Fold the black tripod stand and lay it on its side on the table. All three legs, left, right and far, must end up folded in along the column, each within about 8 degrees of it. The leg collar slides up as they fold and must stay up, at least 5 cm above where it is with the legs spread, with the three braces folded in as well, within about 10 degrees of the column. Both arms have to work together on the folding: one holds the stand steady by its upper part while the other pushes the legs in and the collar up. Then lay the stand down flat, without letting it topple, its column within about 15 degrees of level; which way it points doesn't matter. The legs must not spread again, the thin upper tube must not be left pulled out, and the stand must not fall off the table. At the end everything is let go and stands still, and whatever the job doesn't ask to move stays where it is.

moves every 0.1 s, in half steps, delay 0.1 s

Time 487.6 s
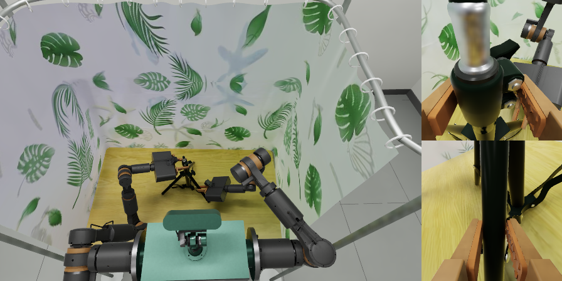C556 R484809378412544519533526591016e542701358 L471763390593526527528501404038e412807326

hold
hold
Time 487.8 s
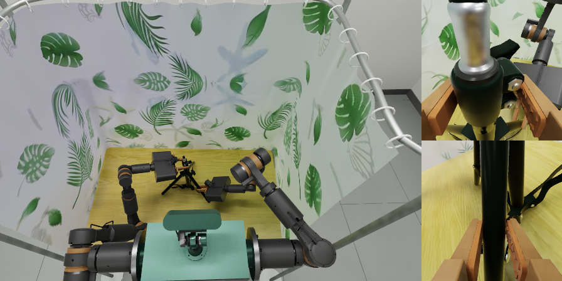C556 R484809378412544519533526591016e542700358 L471763390593526527528501404038e412807326

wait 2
R496494502502500501500
R493488505504498501500
R488480508509496502500
R486474511512496504500
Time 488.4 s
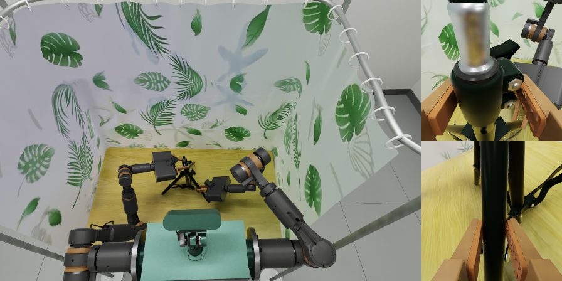C556 R483808378412544519532525591016e542700358 L471763390593526528528500404038e412807326

R483474515515494504500
R480476515516494503500
